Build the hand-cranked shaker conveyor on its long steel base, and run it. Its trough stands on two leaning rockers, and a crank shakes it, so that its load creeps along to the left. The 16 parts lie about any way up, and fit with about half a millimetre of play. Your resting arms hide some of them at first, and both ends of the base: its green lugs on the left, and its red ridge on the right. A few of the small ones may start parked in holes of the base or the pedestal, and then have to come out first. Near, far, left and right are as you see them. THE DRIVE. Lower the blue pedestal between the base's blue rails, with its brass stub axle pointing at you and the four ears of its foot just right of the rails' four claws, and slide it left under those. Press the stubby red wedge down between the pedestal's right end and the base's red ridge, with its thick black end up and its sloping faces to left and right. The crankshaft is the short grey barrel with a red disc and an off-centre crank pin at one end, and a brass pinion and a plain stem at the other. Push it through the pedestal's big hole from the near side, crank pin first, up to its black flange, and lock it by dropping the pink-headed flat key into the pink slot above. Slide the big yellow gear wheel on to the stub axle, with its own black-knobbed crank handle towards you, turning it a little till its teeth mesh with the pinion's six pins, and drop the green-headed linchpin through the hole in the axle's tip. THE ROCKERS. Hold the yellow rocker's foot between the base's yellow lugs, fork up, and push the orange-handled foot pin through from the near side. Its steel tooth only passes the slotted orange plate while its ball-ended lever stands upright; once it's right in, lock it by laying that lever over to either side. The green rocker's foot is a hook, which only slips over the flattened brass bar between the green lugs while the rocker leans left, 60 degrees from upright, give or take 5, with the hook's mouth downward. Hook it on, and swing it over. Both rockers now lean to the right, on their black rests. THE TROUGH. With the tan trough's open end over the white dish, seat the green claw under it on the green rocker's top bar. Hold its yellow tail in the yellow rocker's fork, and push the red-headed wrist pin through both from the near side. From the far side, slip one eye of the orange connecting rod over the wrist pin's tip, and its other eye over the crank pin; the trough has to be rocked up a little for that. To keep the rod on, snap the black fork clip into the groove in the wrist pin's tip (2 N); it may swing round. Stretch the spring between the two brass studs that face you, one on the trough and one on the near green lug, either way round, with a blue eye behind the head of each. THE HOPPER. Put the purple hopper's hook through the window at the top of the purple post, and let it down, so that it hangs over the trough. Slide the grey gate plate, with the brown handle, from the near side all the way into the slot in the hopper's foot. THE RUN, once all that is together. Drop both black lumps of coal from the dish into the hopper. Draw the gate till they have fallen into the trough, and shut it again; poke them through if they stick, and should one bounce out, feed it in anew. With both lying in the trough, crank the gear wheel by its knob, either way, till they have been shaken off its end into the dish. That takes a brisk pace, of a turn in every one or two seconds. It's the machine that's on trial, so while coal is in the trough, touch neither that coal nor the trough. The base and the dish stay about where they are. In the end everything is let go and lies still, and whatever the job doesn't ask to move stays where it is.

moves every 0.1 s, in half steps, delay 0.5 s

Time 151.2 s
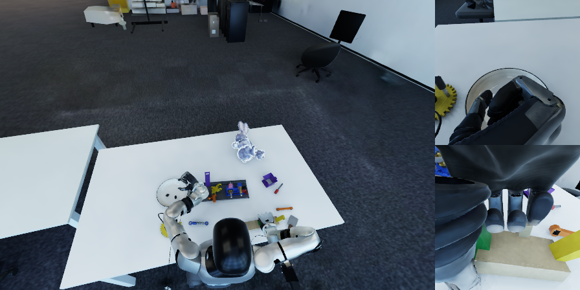C548 R563749333504600496514495401047e587682299 L452722378409540488488502599043e455699327

R504486502
R506472506499498502500
R499476502
R488492493496494503500
R482502490496492500500
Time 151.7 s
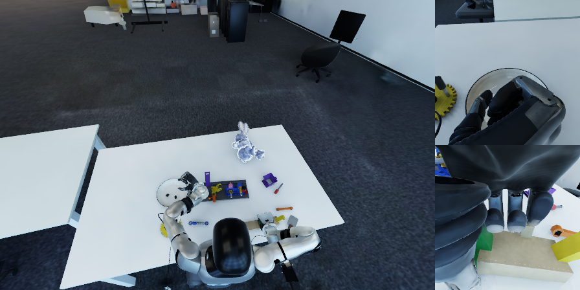C548 R563748332505600496514495401047e587682297 L452722378409540488488502599043e455699327

R486492501e502508496
R489490503504496500500
R489488508506496501500
R487490507505496503500
R490498497
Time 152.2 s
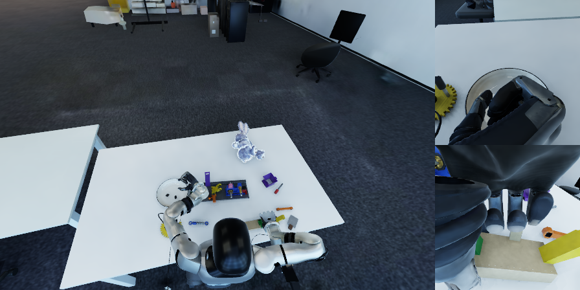C548 R565746333505600493513493401047e589682292 L452722378409540488488502599043e455699327

R489500494
R489500494
R489500494
R491500495
R491500495
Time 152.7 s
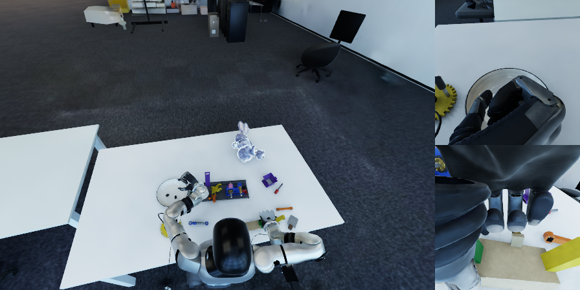C548 R565745334505600496514495401047e589682292 L452722378409540488488502599043e455699327

R491500495
R491500495
R492500493
R492500493
R491500495
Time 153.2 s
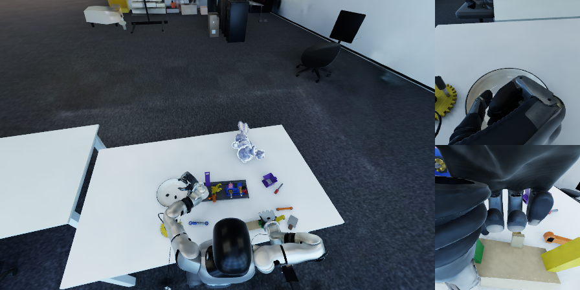C548 R564745334505600496514495401047e589682292 L452722378409540488488502599043e455699327

R491500495
R491500495
R491500495
R491500495
R491500495
R491498495
R490498497
R490498497
R490498497
R490498497
R490498497
R492496498e500500500
R493492501500500504500e500498491
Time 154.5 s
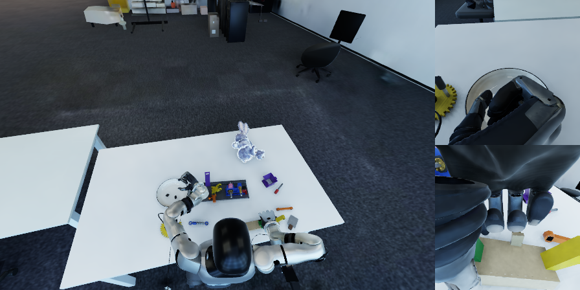C548 R564745333505600495514495401047e589682291 L452722378409540488488502599043e455699327

R494484503501502507500e503498479
R496474507501502510500e506498464
R498460512505502512500e506500451
R499452513505500512500e505506441
R503450506503498511500e502514435
R510448503502496508500e499522431
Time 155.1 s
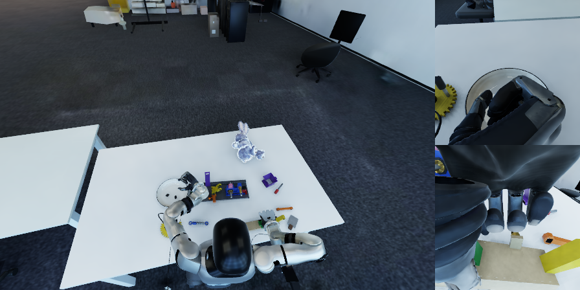C548 R565744334504600495513495401047e589682289 L452722378409540488488502599043e455699327

R517446498503496504500e495534431
R529446493504498497500e491546433
R543454485501502494500e486556438
R551464478499506490500e480564445
R559474471498510487500e476572457
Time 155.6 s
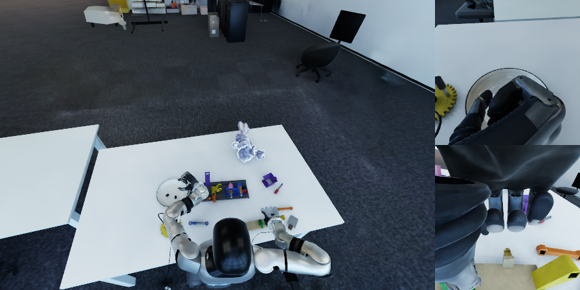C548 R565733335493600499512500401047e589687276 L452722378409540488488502599043e455699327

R568486467496516486500e471576466
R571498462491520488500e468576475
R571508462488522489500e468570487
R571516462486526492500e468564496
R570522463486528497500e470556500
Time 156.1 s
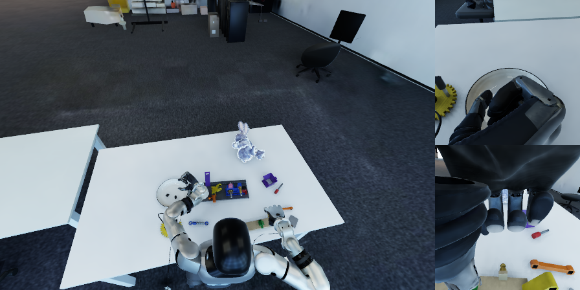C548 R567723331495600503516504401047e586698264 L452722378409540488488502599043e455699327

R563524469486528501500e475546504
R558524473485526506500e481532505
R552522481487524511500e489518503
R545518488488522514500e496506503
R544516495491520516500
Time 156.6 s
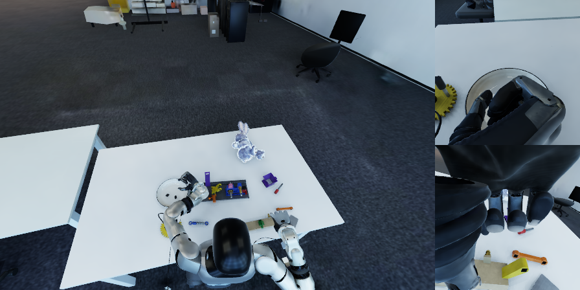C548 R573722323507600502513501401048e579713260 L452722378409540488488502599043e455699327

R543514496493520517500
R541514495493520517500
R541514495492522518500
R540516497492520518500
R540516497492520518500
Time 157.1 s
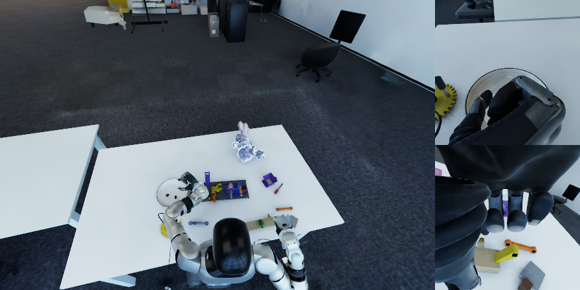C548 R575723320512599499510498401048e576719261 L452722378409540488488502599043e455699327

R540516497493520517500
R534514496494518515500
R529510498496514511500
R522508498497512510500
R514506499498508508500
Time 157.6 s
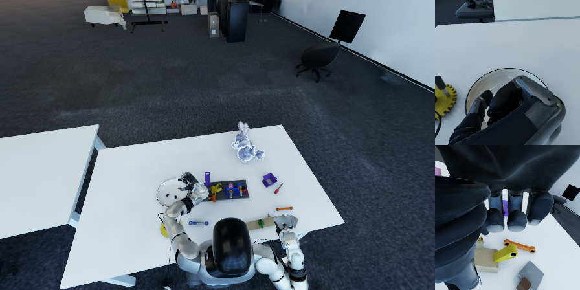C548 R577724320512599498509497400048e576719261 L452722378409540488488502599043e455699327

R507502499498504504500
R504500500
hold
hold
hold
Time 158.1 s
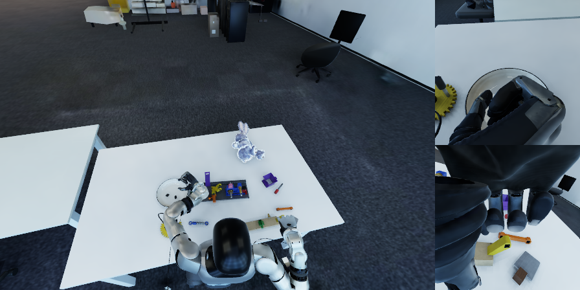C548 R580725320506600495502495400048e576719261 L452722378409540488488502599044e455699327

hold
R488512514500496500500
R476524528497490501500
R459542546499484497500
R448554558501480494500
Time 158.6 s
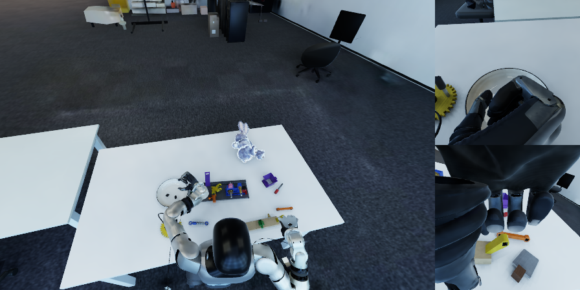C548 R581725320505600495501495400048e576720262 L452722378409540488488502599044e455699327

R449560554505482491500
R457562545508484490500
R470556529508488493500
R477548521508488493500
R487528511506492494500
R493512505503496495500
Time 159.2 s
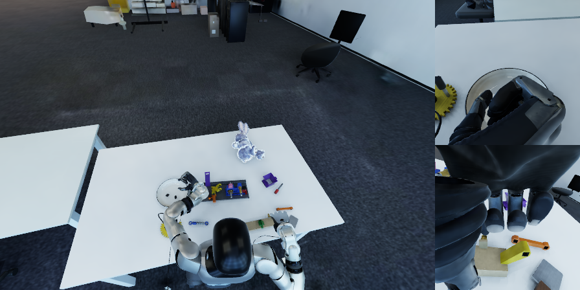C548 R573734329506600496512495401048e575723266 L452722378409540488488502599044e455699327

R496502503
hold
R496498503
R496498503
R496498503
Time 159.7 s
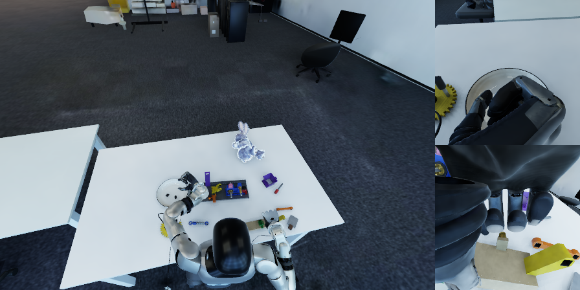C548 R568743333510600500518499402048e571728267 L452722378409540488488502599044e455699327

hold
hold
hold
hold
hold
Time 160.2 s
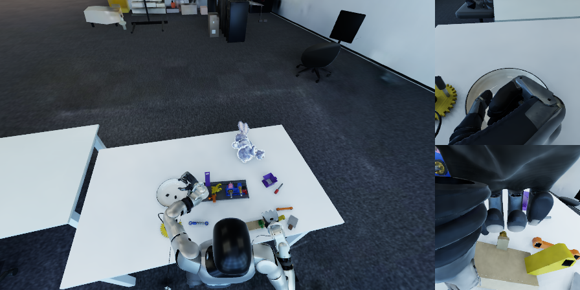C548 R568743333510599501518499402048e571728267 L452722378409540488488502599044e455699327

R502506501
R503512499
R504516500
R505518498
R505518498
R504520497
R504520497
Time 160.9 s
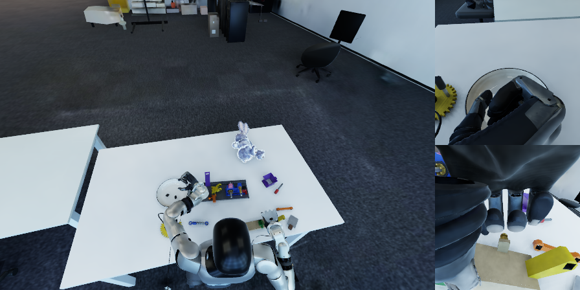C548 R568743334510599502519500402048e570728267 L452722378409540488488502599044e455699327

R503520499
R503520499
R504516497
R504510497
R502506496
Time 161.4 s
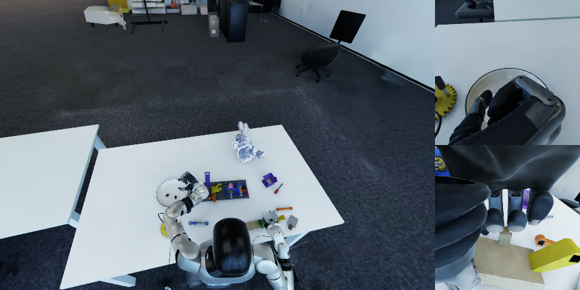C548 R568746334510599502519500402048e569729266 L452722378409540488488502599044e455699327

R501504498
hold
R502504496
hold
hold
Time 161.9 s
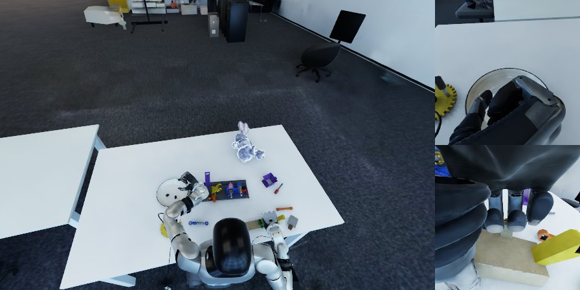C548 R569748334510599502519500402048e568729265 L452722378409540488488502599044e455699327

hold
hold
R500500500500500500496
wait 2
R500502500
R500502500500500500460
R500502500500500500460
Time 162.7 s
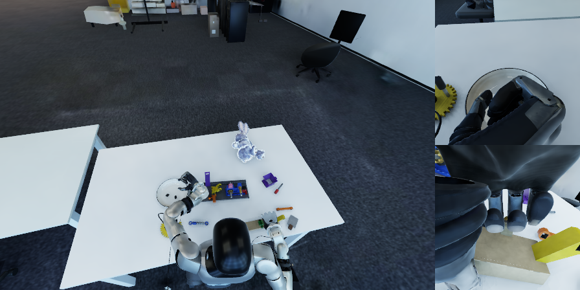C548 R569749334510599502518500402048e568729265 L452722378409540488488502599044e455699327

R500500500500500500462
R500500500500500500462
R500500500500500500462
R500488500
R500476500
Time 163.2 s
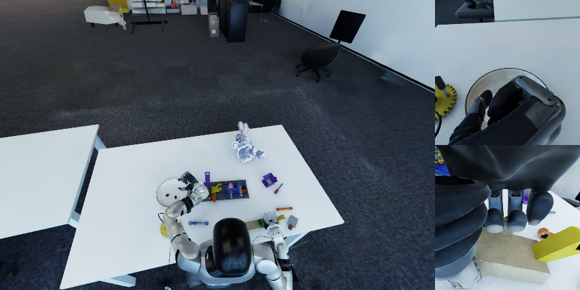C548 R569749334510599502519500402042e569729265 L452722378409540488488502599044e455699327

R501456498
R498438504
R498452504
R496474503
R497490501
R498492504
R498494504
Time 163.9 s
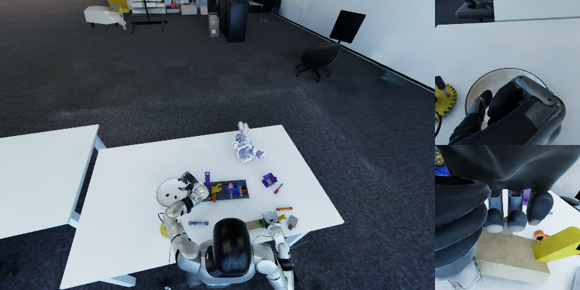C548 R570744333512599500518498402042e570728266 L452722378409540488488502599044e455699327

R498494504
R499496502
R499496502
hold
hold
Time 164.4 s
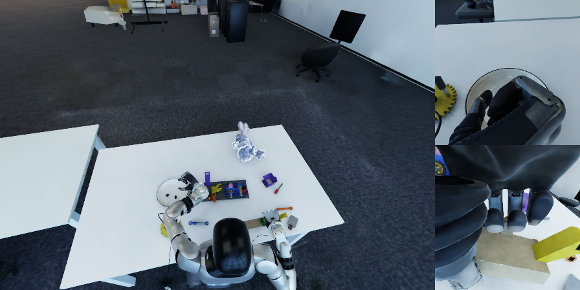C548 R569741333511599501518499402042e572727268 L452722378409540488488502599044e455699327

hold
hold
L509496496496498482515
L516494493493496464515
L533494486487494440509
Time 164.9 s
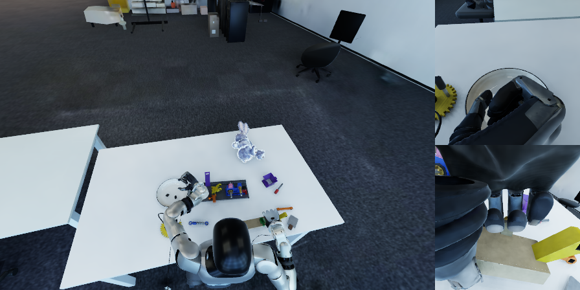C548 R569741334510599501518499402042e572727268 L452722378409540488488502599044e454699327

L545498484486494426500
L561502481485494416500
L567504478487494413500
L573506476486492410500
L574508474486490410500
L576506474483486411500e495498497
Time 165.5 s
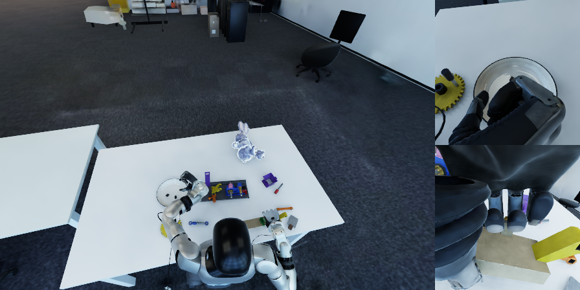C548 R569741334510599501518500402042e572727268 L456721376424563482486512598056e453697326

Re493508505 L579504473480484411500e495500497
R489494519509492500490e492512514 L576504469475480413500
R480492537517484502490 L575502468472480414500
R461480563530468503490 L572500469468478418500
R443472578541458504490 L567496470467476420500
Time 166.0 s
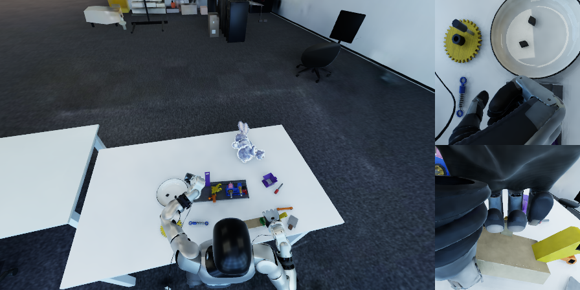C548 R569740334510599502518500402042e572728269 L471723370484593467492532594056e452698326

R425460586547448505490 L559496471460474423500e498518495
R412456584549442506490 L555494471457474424500e496520491
R403450572551438507490 L551496469452476426500
R397448562551436507490 L549498470449478426500
R393448544548436508490 L542496473448480428500
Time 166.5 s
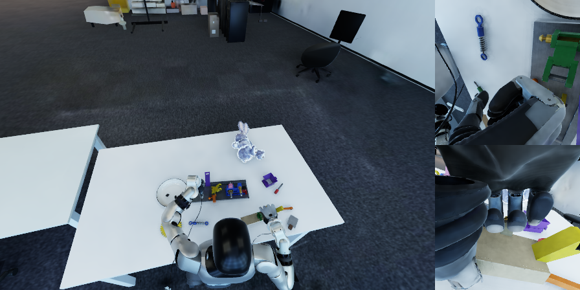C548 R563736344506597522534519408042e572730275 L485725364539578451501552585056e452701325

R390448533545434509490 L537498475447480430500
R393454516543432510490 L530502478451482432500
R393456507540428511490 L527504480453482433500e506542476
R398466494536426513490 L519504486461486442500e504536477
R402472487533426514490 L517504486469490449500
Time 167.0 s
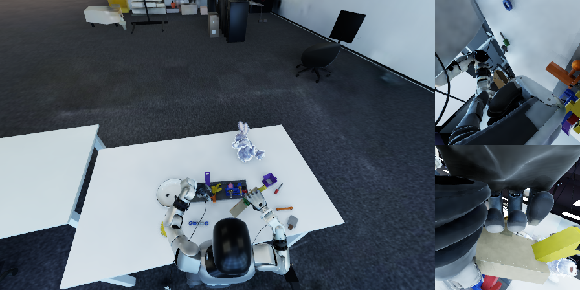C548 R542722360482580557565553446042e572731290 L495726358579526445521574564056e453709322

R418492480526428514490 L512506491481492460500
R429506479520432513490 L509508491487492465500
R450534484512446511490 L506502494494496478500
R463550489506456510490 L505498496498500487500
R478558495503472506490 L504496497
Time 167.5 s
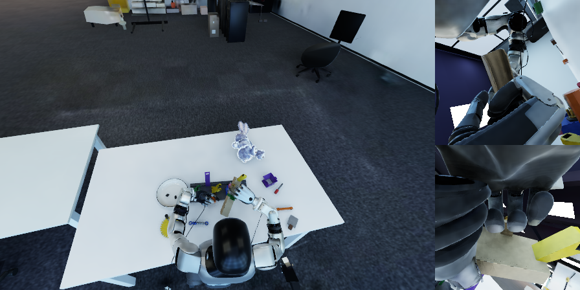C548 R518710361439554558571569511042e569728306 L500729354585468458549576542056e456719317

R485550498504484502490 L505496496
R491530500504494502490 L506494494
R493510501e504492505 L506494494
R495498502e506492506 L505494496
R494492499 L503498495
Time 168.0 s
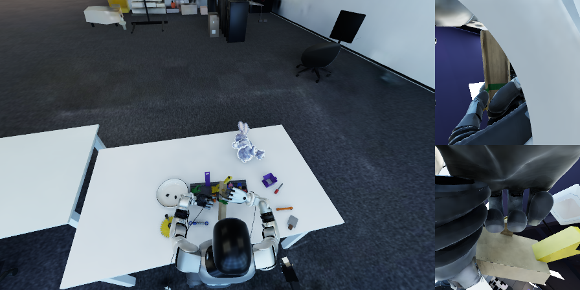C548 R510717358419545537557573537042e566725313 L501730354583458463555573541056e457722315

R493488501 L502500496
R495488502
R496490503
R497494501
hold
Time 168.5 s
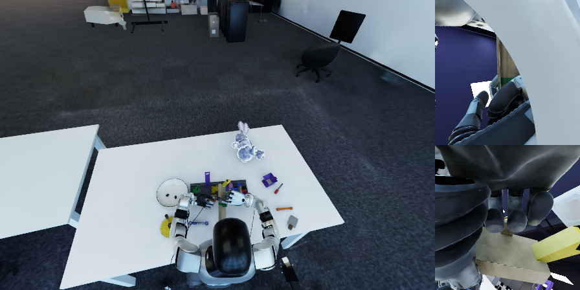C548 R510722358418545536557572539042e566725313 L501729354582457462557572541056e457722315

hold
hold
L511498488
L519498478
L522494476
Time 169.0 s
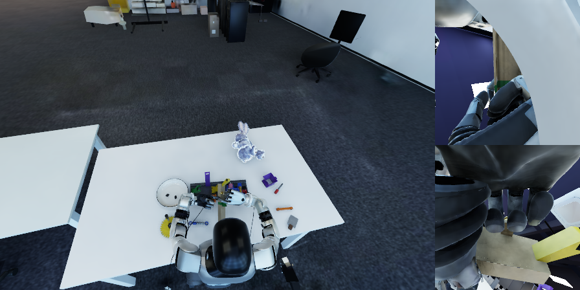C548 R509721358418544536556573540042e566725314 L501729353582457462557571541056e457723315

L517492482
L515492485
L512494486
L511496488
L510496490
L510496490
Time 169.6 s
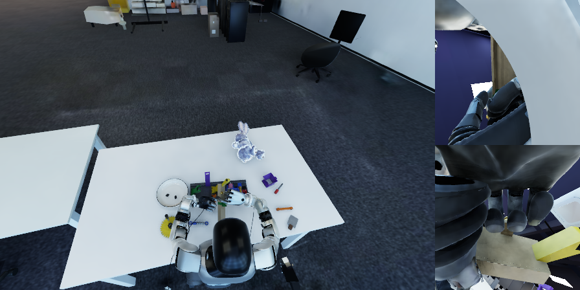C548 R509721358418544536556573540042e566725314 L504729350581456462557572540056e458725313

L511496488
L507498492
L503498495
hold
hold
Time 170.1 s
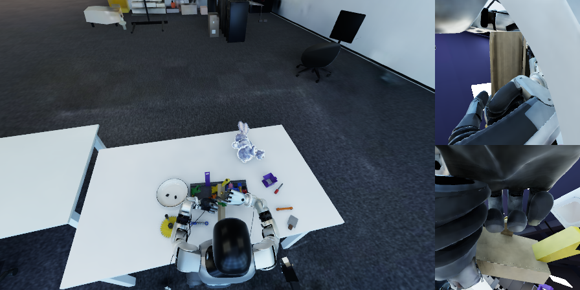C548 R509721358418544536556573540042e566725314 L507728347581456462557571540056e458726311

L500500500499498502460
L500500500499498502460
L500502500499500502462
L499502502499500502462
L499502502500500500462
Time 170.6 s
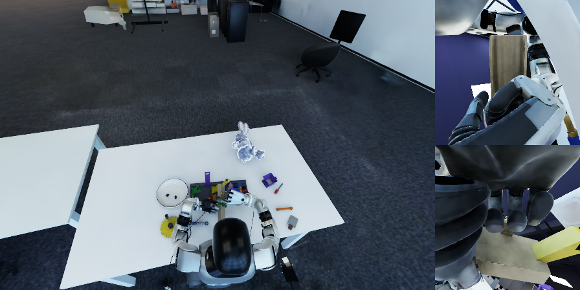C548 R509721358418544536556573540042e566725314 L508728346581456462557571540056e458727310

hold
hold
hold
hold
R500500500500498500516
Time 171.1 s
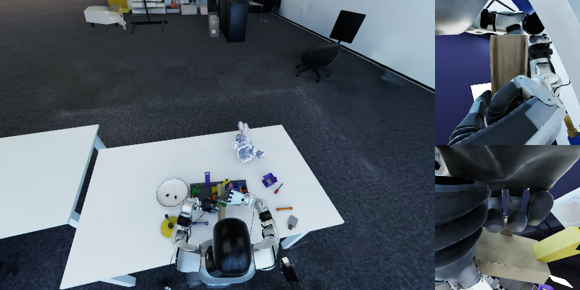C548 R509721358418544536556573540042e566725314 L508728346582456462557572540042e458727310

R500500500500498500516
R500500500500498500513
hold
R502504501
R500504500
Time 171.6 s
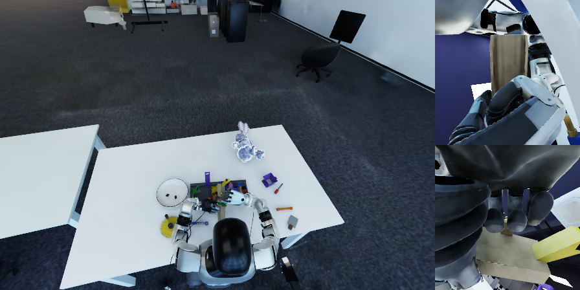C548 R509721358418544536556573540042e566725314 L508728346581456462557572540042e458727310

hold
R512498495
R521492491
R520490493
R517486494
R517490494e525486491
R520490493e528484490
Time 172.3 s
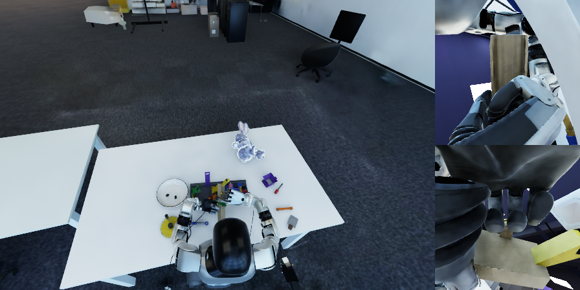C548 R509721358417544535555573540049e566724314 L508728346582457462556572540042e458727310

R516492491
R511488492
R516490495
R516490495
R514492496
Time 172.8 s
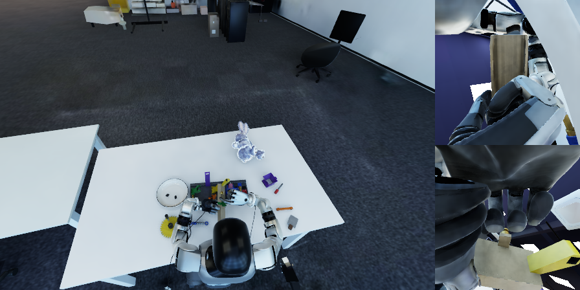C548 R514719356418545535557572540049e570723313 L508728346582457462557572540042e458727310

R508494498
R504496500
R504496500
R506496501
R506498501
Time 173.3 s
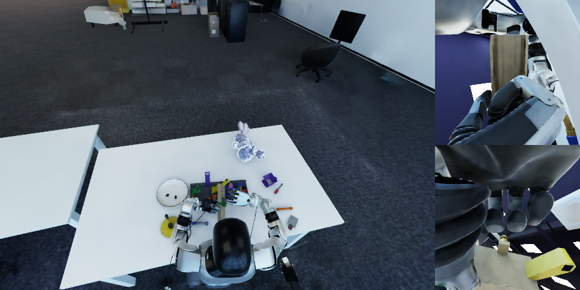C548 R516718355417544535556572541049e572721311 L508728346582457462557572540042e458727310

R504498502
hold
hold
hold
hold
L495498504510500515490
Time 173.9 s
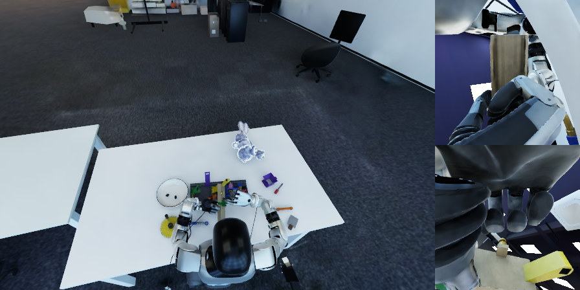C548 R516717355417544535555573541050e573721311 L508728346582457462557572540042e458727310

L491496509520500529490
L481498517535500549490
L476500523542500557490
L466500532550498562490
L464500537552498563490
L454498543556498565490
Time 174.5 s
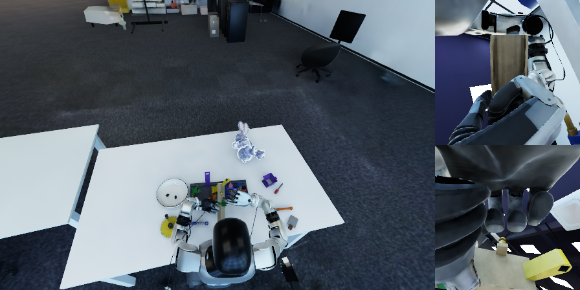C548 R516717355417543535555573540050e573721311 L507727347584465460552573544042e457725311

L449496547557498566490
L442490550558498564490
L440486551558498564490
R505476503500504491474 L434482553557498566490
R511452506500508484474 L432478554557498566490
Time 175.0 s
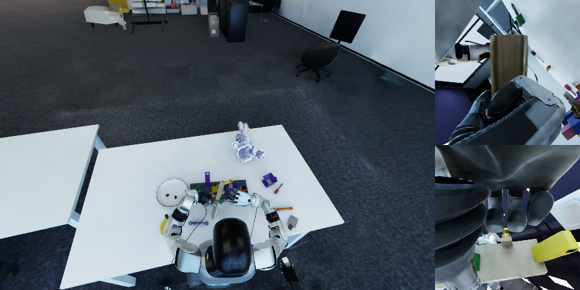C548 R516717355417544535555573540050e573721311 L500726353587520456520568570042e450715316

R525456512499520470487 L428474552556500568490
R537476520494528460500 L426470551555498569490
R562510537491544450500 L428468547554498568490
R578534550490552444500 L431468542553498566490
R602552556488562443500 L442470534545500555490
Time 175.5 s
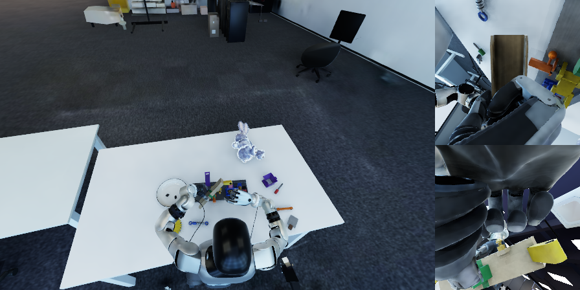C548 R518714356421548538561570538026e575719311 L487723362564572473496538593042e445703318

R614560558487564445500 L451472530540500547490
R628560554490566449500 L465476526534500534490
R636558552490566451500 L471476523530498528490
R646558542492566452500 L481478517523498517490
R650554535496562454500 L485480515516496509490
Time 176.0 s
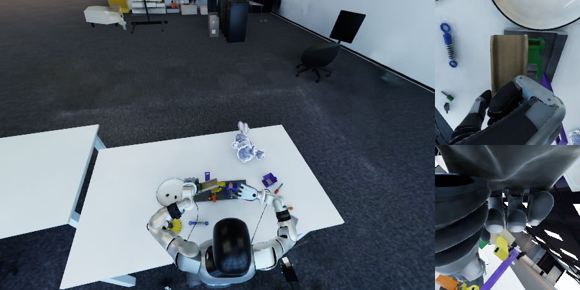C548 R532717364461575553591541509026e581712309 L474719369521598502490500600042e441694317

R650552526499558456500 L488480514512496502490
R649550520501556457500 L491480513512496500490
R628546511501546464500 L491480513512494500490
R608542507503538470500 L491482513511494501490
R578540504504526477500 L490486510509496500490
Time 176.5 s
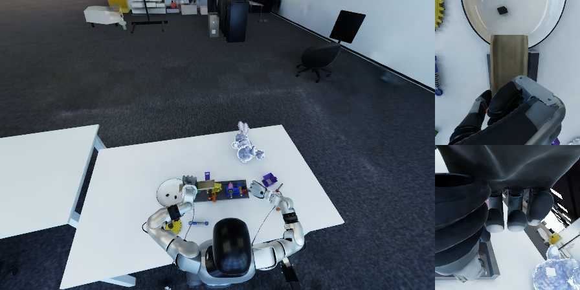C548 R560731373515585551593506463026e585709304 L470718371503599514495486599042e440692316

R557538504505518482500 L494490506
R532526504504510489500 L498494504
R519512503502504492500
R508504502e502494501
R504502500
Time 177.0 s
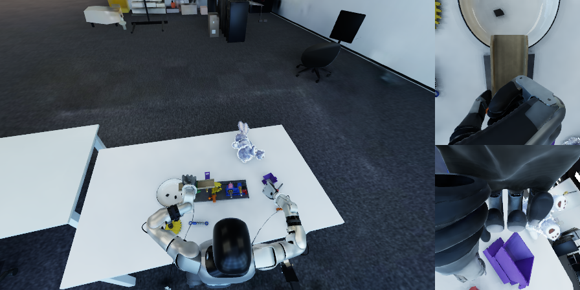C548 R584741376549577541575486436026e586710302 L469716372502598518493482598042e440692316

R504500500
R504498502
R504496500
R504498500
hold
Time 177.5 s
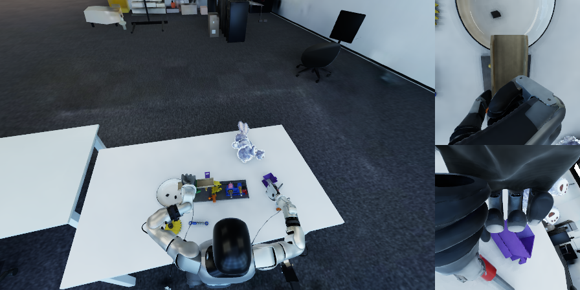C548 R588745376554574540572483433026e585711301 L469716373503598519493481598042e440692316

hold
hold
hold
R504504502
R508508507
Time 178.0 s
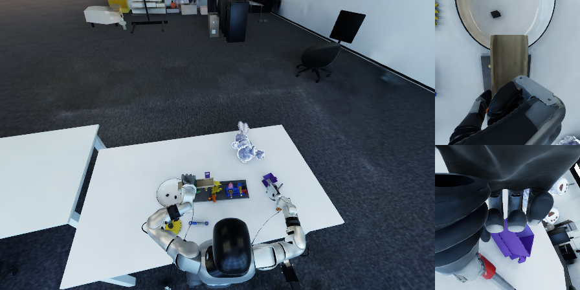C548 R588745376554574540572483433026e585711301 L469716373503598519493481598042e440692316

R511510509
R508512507497502501500
R507516504
R506516506e500490512
R506518506e500488512
R506518506
